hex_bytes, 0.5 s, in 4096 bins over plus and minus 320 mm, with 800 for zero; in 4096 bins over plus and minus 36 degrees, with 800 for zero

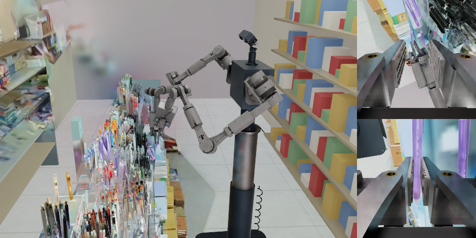R -138 891 2021, -2 100 -1, -100 -2 6, 8. L -98 679 1752, -23 75 62, -92 -37 10, 26. Camera 912, 0 34 94, 100 0 0

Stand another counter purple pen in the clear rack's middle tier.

9127C667A6E37DB82BFFF800800800800800800AA6
